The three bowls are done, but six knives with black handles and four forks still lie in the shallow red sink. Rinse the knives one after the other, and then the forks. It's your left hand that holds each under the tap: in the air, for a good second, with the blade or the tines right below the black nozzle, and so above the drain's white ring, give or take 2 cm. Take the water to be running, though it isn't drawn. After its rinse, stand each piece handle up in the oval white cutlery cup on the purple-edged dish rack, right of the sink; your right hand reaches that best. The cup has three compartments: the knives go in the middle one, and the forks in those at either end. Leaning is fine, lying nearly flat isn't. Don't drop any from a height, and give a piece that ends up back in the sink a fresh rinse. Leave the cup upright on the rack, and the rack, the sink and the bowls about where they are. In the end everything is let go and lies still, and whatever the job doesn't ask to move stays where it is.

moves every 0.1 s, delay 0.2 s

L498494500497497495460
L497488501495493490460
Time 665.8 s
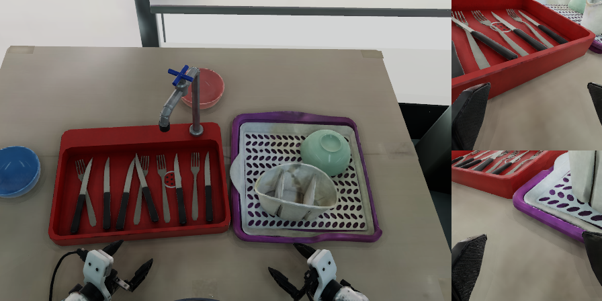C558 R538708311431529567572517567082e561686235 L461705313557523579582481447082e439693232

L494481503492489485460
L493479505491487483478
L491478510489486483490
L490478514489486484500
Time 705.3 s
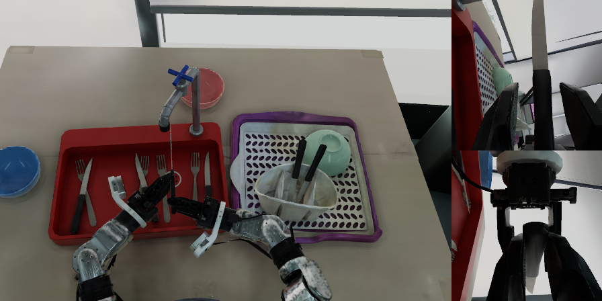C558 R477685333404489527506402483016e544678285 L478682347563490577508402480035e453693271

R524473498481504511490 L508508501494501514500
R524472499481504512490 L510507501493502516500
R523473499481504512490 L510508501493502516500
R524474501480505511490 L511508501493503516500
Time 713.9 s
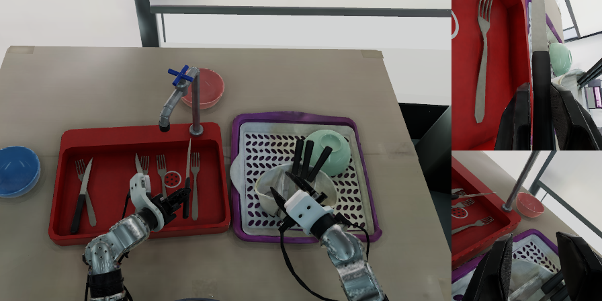C558 R531667336444515581566448555037e573670257 L486693344562531572548412497016e455692272

R478504491520492489500 L483477498511497475490
R478506492519492489500 L484478498511497477490
R479509493519492489500 L484479499510497479490
R479509493519492489500 L489485500507498486490
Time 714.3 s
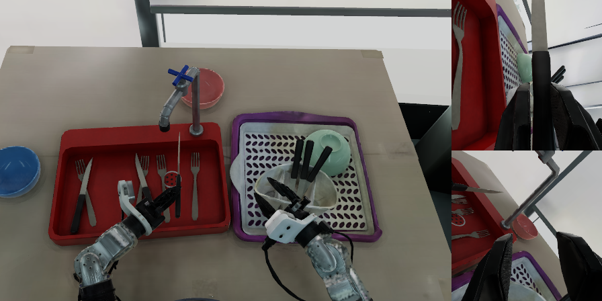C558 R522667333436502577553429546037e571675257 L481687343566505575523404487016e453694268

R479510493519492489500 L493491501504498492490
R478512494518491490500 L496494501502499497490
R478513495518491490500 L496496501
R477515495518490490500 L496497501
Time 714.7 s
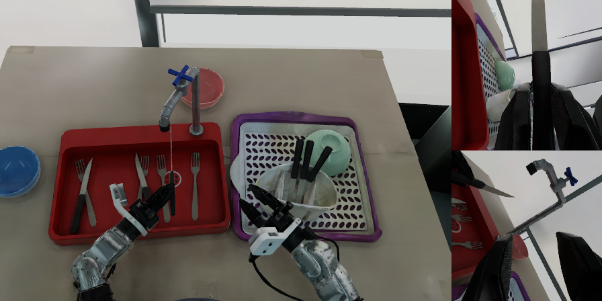C558 R515669331429494570541415534037e569678258 L479684342565491576510402481016e453695267

R478517496518490490500 L497496501
R478519497517489491500 L498496501
R478521498516489491500 L498496500
R476523498516489491500 L499497500
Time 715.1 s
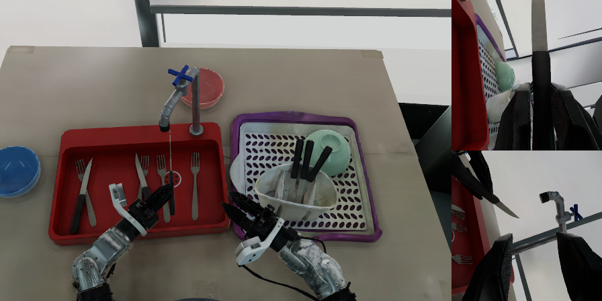C558 R506672329420487558527405517037e565680263 L478684343564491576510402481016e453695267

R475524499516488491500 L499498500
R471524501516488491500
R468524502514489490500
R478519501509493493500
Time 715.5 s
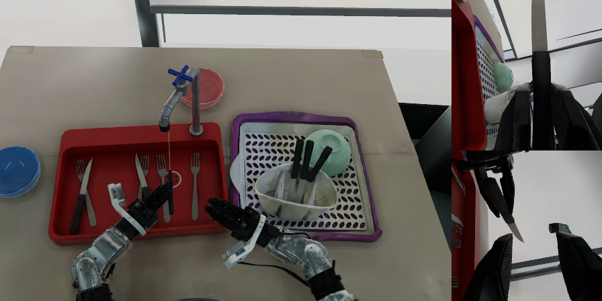C558 R497678329411484542516401498037e559681271 L478683343564490576509402480016e453695267

R482513502506496495500
R482508504505497497500
R479504505505497498500
R483504506504499498500
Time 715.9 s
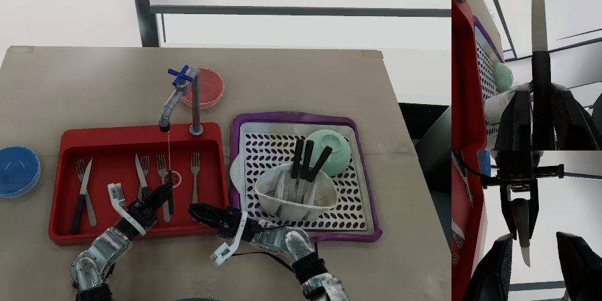C558 R486684329405488528508401485037e552680279 L478683343564490576509402480016e453695267

R490504505
R492501504501500500500
R493499504
R491498504
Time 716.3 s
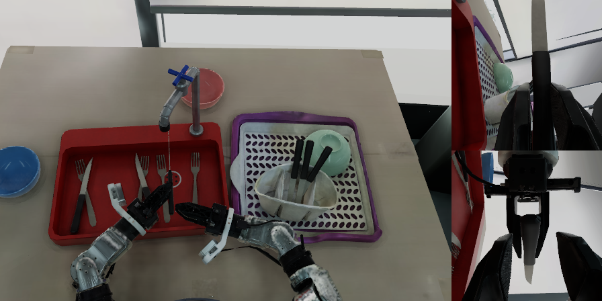C558 R480685330404490525505402480037e548679282 L478683343564490576509402480016e453695267

R492498504
R492497504501501501500
R493497505
R494497504
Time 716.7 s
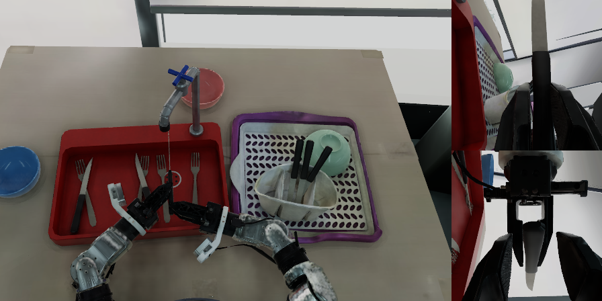C558 R477686330404490524505402480037e545679283 L478683343564490576509402480016e453695267

R497498503
R499498502
R500498502500500501463
R499498501500500501463
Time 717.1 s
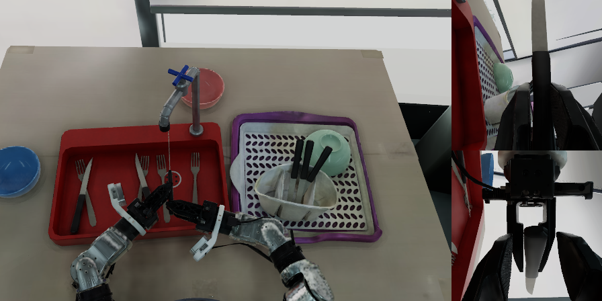C558 R476685331404490524505402479037e544678284 L478683343564490576509402480016e453695267

R499497501500500502476
R500498501500500501484
R500498501500500501484
R500498501500500501484
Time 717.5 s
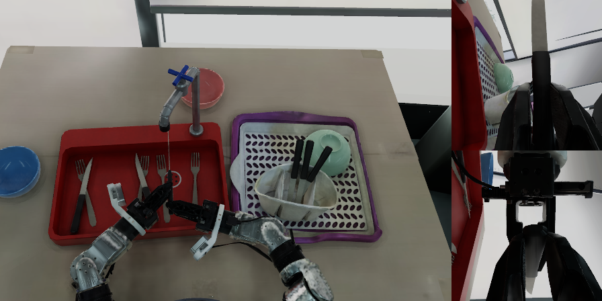C558 R476685331404490524505402479017e544678284 L478683343564490576509402480016e453695267

hold
hold
hold
hold
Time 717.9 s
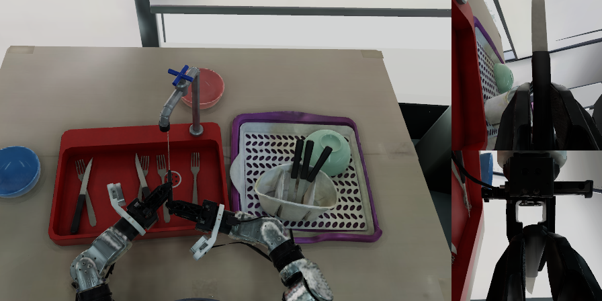C558 R476685331404490524505402480017e544678285 L478683343564490577509402480016e453695267

L501500500500500499521
L501500500500500499521
L500501500500500500517
L499502500
L499502501
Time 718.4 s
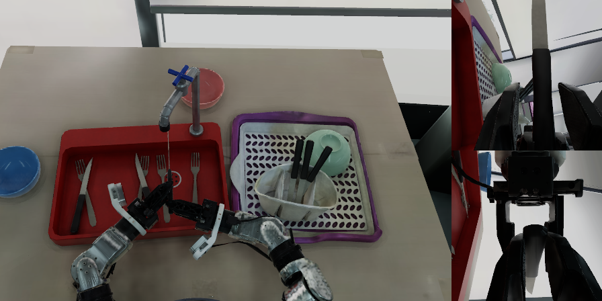C558 R476685332404489524506402479017e543678285 L478682343564489576508402479034e453695267

L500502501
L499503501
R508495499494502503490 L499501500
R517489498489503505490
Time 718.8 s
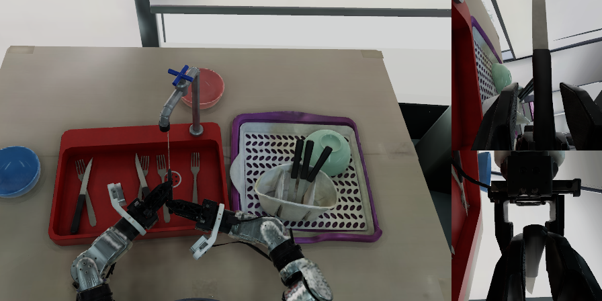C558 R476685332404489524506402479017e543678285 L478682343564489576508403479035e453695267

R524480497484504509490 L493503501499500505500
R527477498482504510490 L487507501498499510500
R527473498481504512490 L480510502498500515500
R527472499481504512490 L478511502498500516500
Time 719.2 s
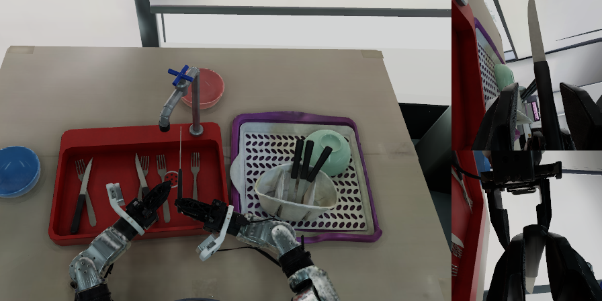C558 R482682332406488531510401493017e548680281 L476683343564492577512403480035e451694267

R526473499481504512490 L475511502498500518500
R526472501481504512490 L476512501497500517500
R525473501480504511490 L475512501497500518500
R525474502480504511490 L474512502497499517500
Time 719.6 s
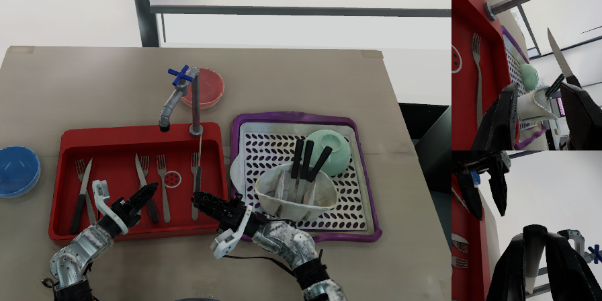C558 R490675332409485539521403513017e553682276 L469687343563505577529406482035e445692268

R524475502479504511490 L473512502498499517500
R523476503479504511490 L473511502498499517500
R523476503479504511490 L471511501498500518500
R523477503479504511490 L471511501497500518500
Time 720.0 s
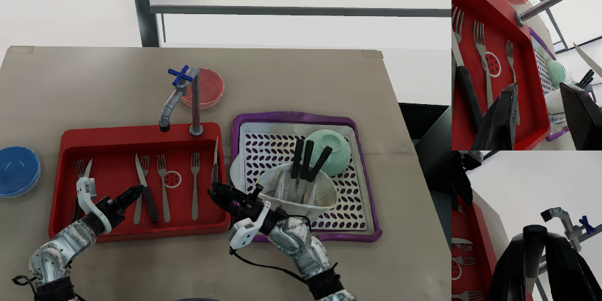C558 R498667333413485547534413535017e559681271 L460691344560521577548414486035e438688269

R523478503479504510490 L469511501497499518500
R522479503479504510490 L469511501497499518500
R523480503479504510490 L467510500497498518500
R524480504479505509490 L465509501498498518500
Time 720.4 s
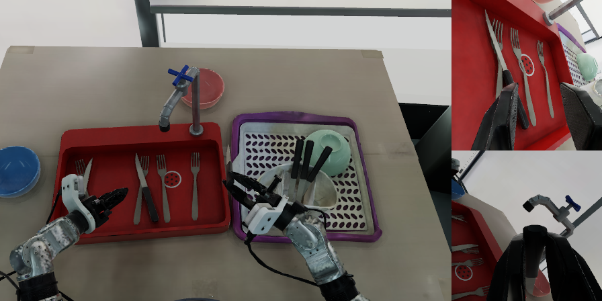C558 R506658334418487556548431555017e564678269 L449695344553538575568428488035e431681269

R527481505479506509490 L465509501498498518485
R528481506479506508490 L464508501498498518485
R530482507479507508490 L466508500498498518491
R532483507479508507490 L468508500498498518500
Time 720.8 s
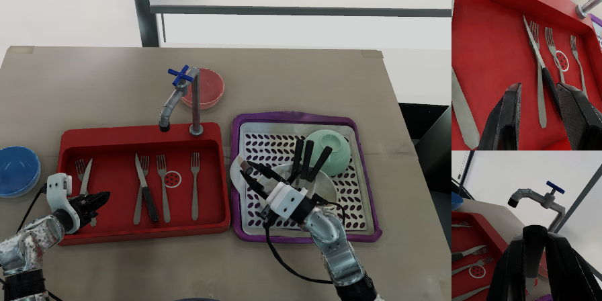C558 R513652336422493562557450566017e568673268 L440699343545550574581442491030e427676269

R537486509479511506490 L472507500498498518500
R541488510479512504490 L473506500498497519500
R544490511479514503490 L476506501498497519500
R545492510480514502490 L479505501499498519500
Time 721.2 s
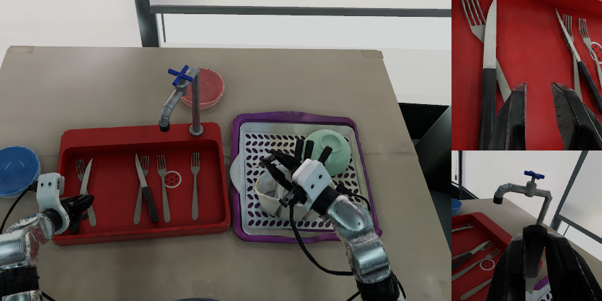C558 R524644338428504570567475570017e571664269 L430703343531562572592462493021e425673269

R533498508486511501490 L484501502500498513500
R530501507489510500490 L487500501500498511500
R528504507489509498490 L488501501500497510500
R530502507490510497490 L489500501500498511500
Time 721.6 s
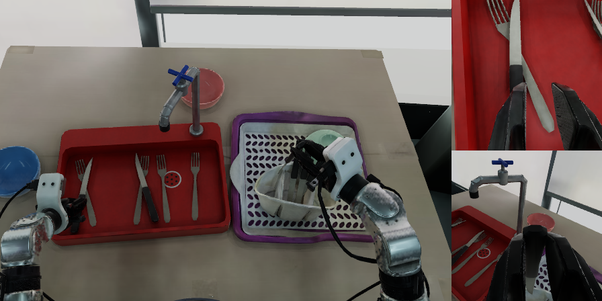C558 R535641341437517576576489565017e573654270 L425706343519569570598479494021e425672270

R527504507491509498490 L490500501500498509500
R520506505494507498490 L492500500500498506500
R519504505496507498490 L493499500500498505500
R518503504496506497490 L494499500500498505500
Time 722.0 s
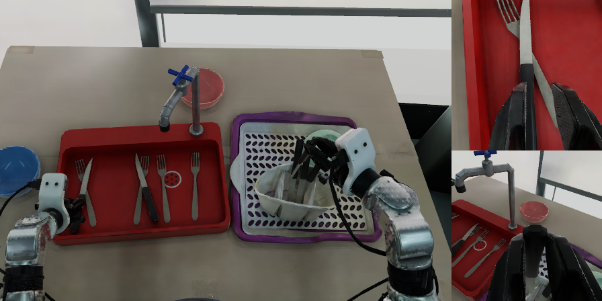C558 R541640343443525578580495560017e573650270 L423707343512571569599489494021e425672270

R518502504497506497490 L493500500499498505500
R519502504497506497490 L494500501500498505500
R518503504497506497490 L493500500500498505500
R518502504497507497490 L494498501501498505500
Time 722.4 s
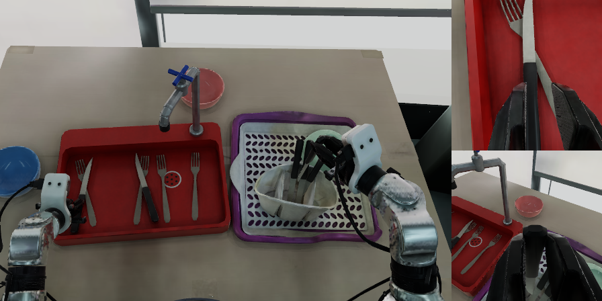C558 R545641343446529579582496557017e572648271 L423707343508572568600494495021e425672270

R516503503497506497490 L493498500500498504500
R513503502498505498490 L494499500500498503500
R511502502499504498490 L494498500
R509501501500503499490 L494496501
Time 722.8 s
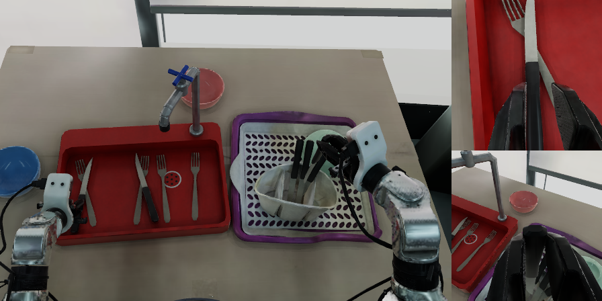C558 R547641344449532580584497555017e572646271 L423708343505573568600498494021e426673270

R509501501500503499490 L494496501
R509500501500503499490 L495496501
R507499501 L496497501
R504499501 L497498501
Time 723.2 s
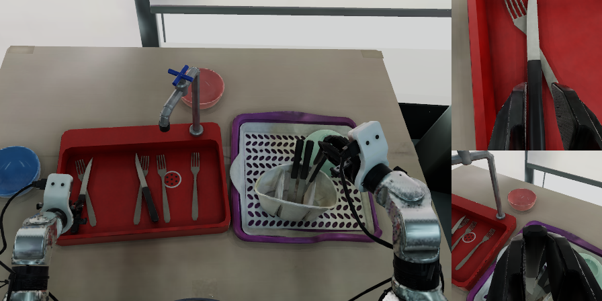C558 R548642344450533580584497554017e572646271 L422708342504573568600499495021e426673270

L498499500
hold
hold
hold
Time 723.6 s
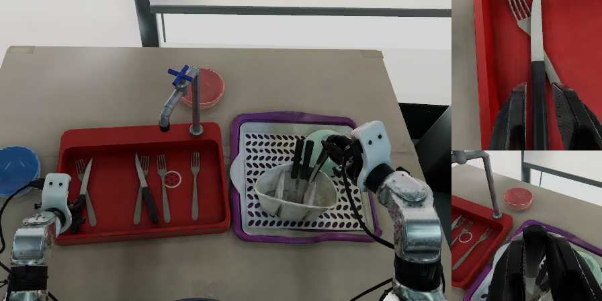C558 R550642345452534581585496552017e572646271 L421708343503573568600500496021e426672270

hold
R502509503497503500490 L501501498496500500500
R503519507493506501490 L501502496492500500500
R504532512488508503490 L501506493488500501500
R504541515485509504490 L501511490485501501500
R504533511487507503490 L500510491488501501500
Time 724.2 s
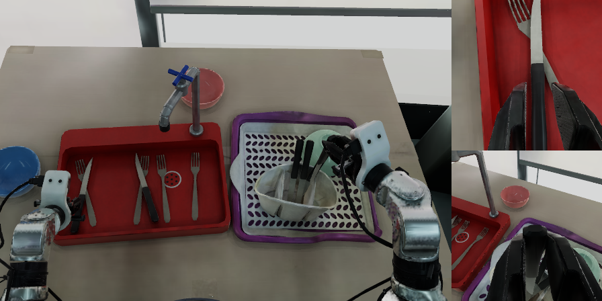C558 R551644346455536582587498549017e572647272 L422706343503575566600499496021e426671272

R506533512487507503490 L499515493492500501500
R508535514486507504490 L499520495495500501500
R507535513486507504490 L500519498497500500500
R510536513485507504490 L501519498
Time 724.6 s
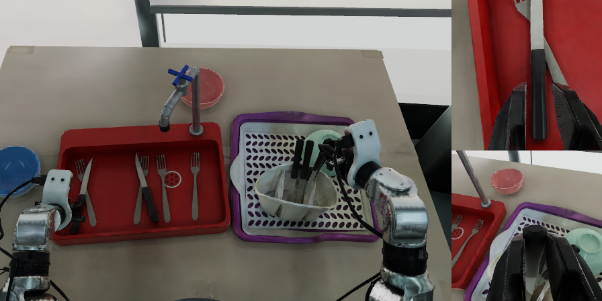C558 R553655351461546580591509540017e569649276 L422709341503582557600500496021e427669275

R509537514484506505490 L501519498
R509534513486505505490 L501518498
R510530510488504503490 L501515499
R507520505492502501490 L501509499
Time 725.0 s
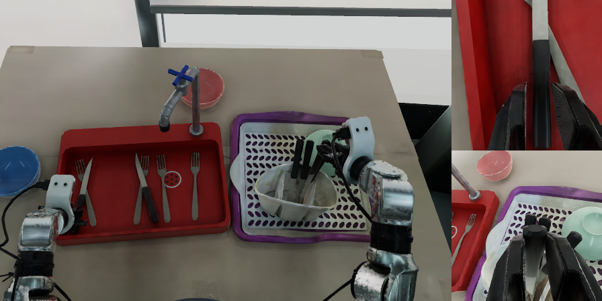C558 R555665356463555575593521530017e564648282 L421715340503583556600499496021e428670275

R503512502495500499490 L502506499
R501506500498499498522 L502504499499501501479
R496503500499499498522 L502504499499501501479
R494501500500498499518 L502504499499501501485
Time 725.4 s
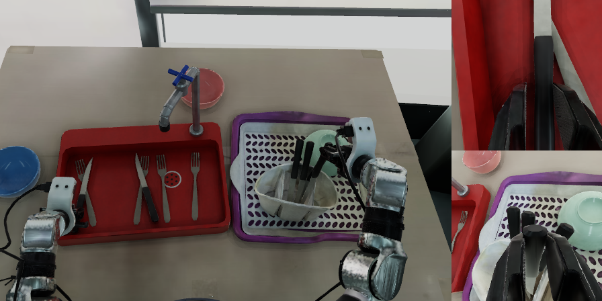C558 R559671358465560572593526524017e560646286 L421717340503583556600499496021e428671275

R494501500 L502504498499501500485
R496500500 L502504498499501500485
R498501500 L502504498
L501504498
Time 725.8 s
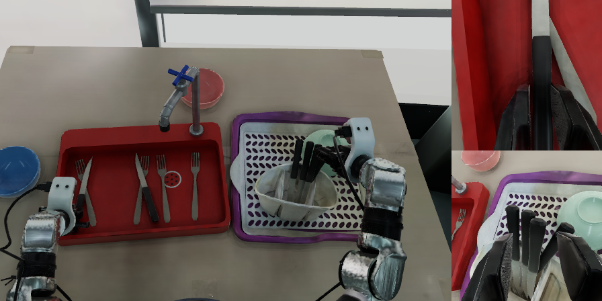C558 R558671358465561571594524525037e560646286 L421717341502583556600500496016e428671275

R498494492504497498500 L503494498500499493490
R499489483507494496500 L504484498502498486490
R492481477513490493500 L508475499504497479490
R486477477517488492500 L509468503507496477490
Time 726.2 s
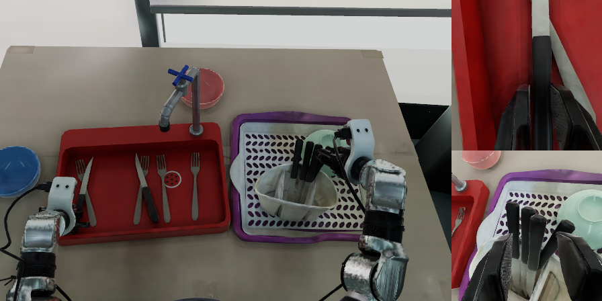C558 R559672356465561571594523526037e562648284 L422716340505583556600497496016e428671274

R479481479520487492500 L516469503507497475490
R479477483523487492500 L519469504508498475490
R477476486524488491500 L523472503508499475490
R479477487524489490500 L526474503508499475490
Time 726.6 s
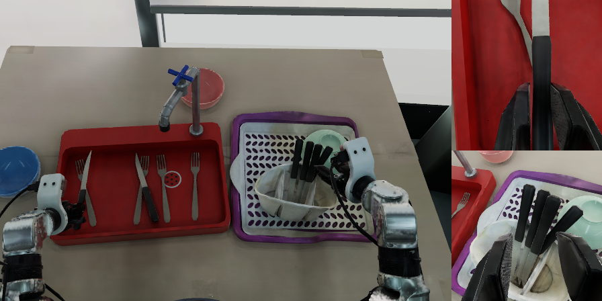C558 R556671348461554575591508541037e571654273 L426708340523576561596473499016e426669273

R478480488524490490500 L531475504509500475490
R479483489524491490500 L535477505509501475490
R480484490524491490500 L537477505510501475490
R480487491524492490500 L538478504509501475490
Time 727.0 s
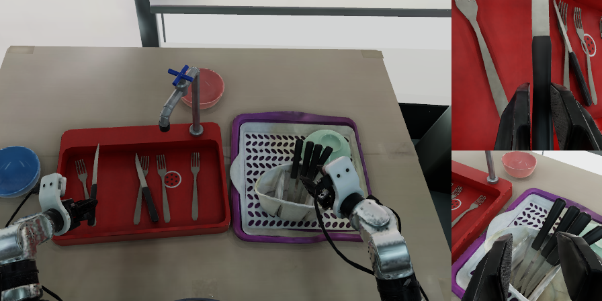C558 R548669343455542579585492553037e575659264 L433703341539565565587450497016e426671272

R480490491523492489500 L539478503508502475490
R479491492523492489500 L538476503508502475490
R480493492523492488500 L538475501507503475490
R479497491522493488500 L538475499506503475490
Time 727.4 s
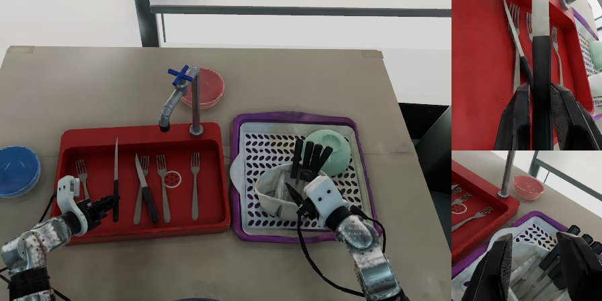C558 R539667338448525582575467557037e575665258 L449699342558543569566426491016e430679271

R478500491521493488500 L537474498506503475490
R478501491521492488500 L538475497505504475490
R478503491521492488500 L537474496504504476490
R478505491520492488500 L537474496504505476490
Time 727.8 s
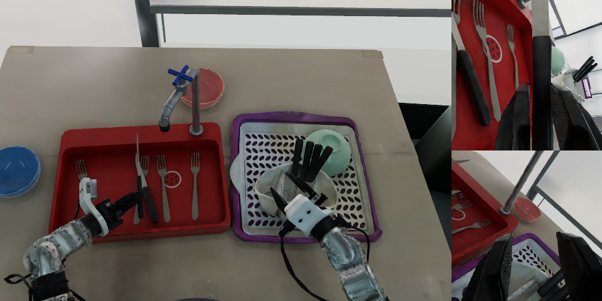C558 R530666336442511581564445553037e574669256 L463693342569521569542410485016e437685270

R478508492519492489500 L533475495503505478490
R478509493519492489500 L529478495503504480490
R478509493520491489500 L516483497502502488490
R478511493520491488500 L507489498502501494490
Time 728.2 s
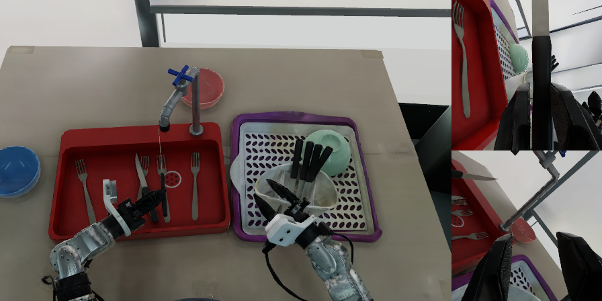C558 R522667333434499575551426544037e571674256 L476687340575501566516403482016e444690271

R477513493519491489500 L500492499502501498490
R476514493518491489500 L501492499502501498490
R476516494518490489500 L501493499502501498490
R477518495518490489500 L502493499502501498490
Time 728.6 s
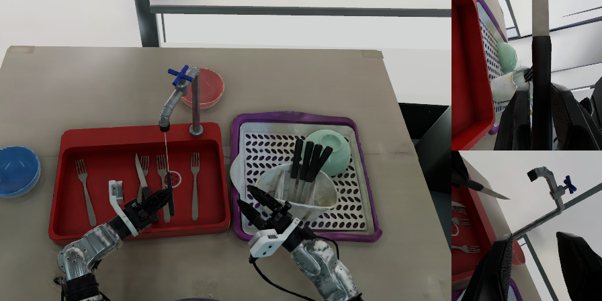C558 R513670331425490566537412529037e568678260 L478685340576496565510402482016e447691270

R477521496518490490500 L502494499
R476523497517489490500 L501495500
R475523498517489490500 L501497500
R473525498516489489500
